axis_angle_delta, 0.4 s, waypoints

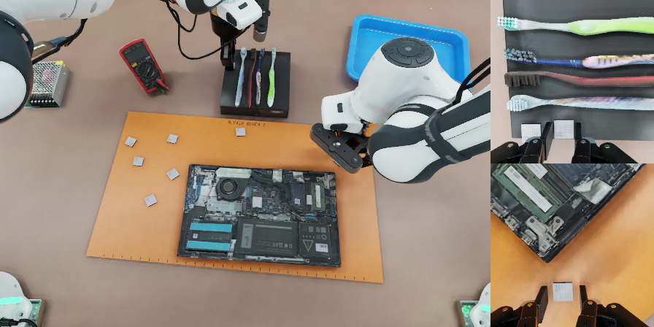R 345 -221 17, 1 0 -100, 73 69 0, 40. L 611 60 55, 0 0 -100, -100 6 0, 28. Camera -8 8 709, 43 1 -90, 2 -100 0

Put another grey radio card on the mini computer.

right position: 0.0 0.0 0.0; gripper: 4.0
left position: -0.8 0.9 3.0; rotation: 0.02 0.02 -1.00 0.6; gripper: 2.9
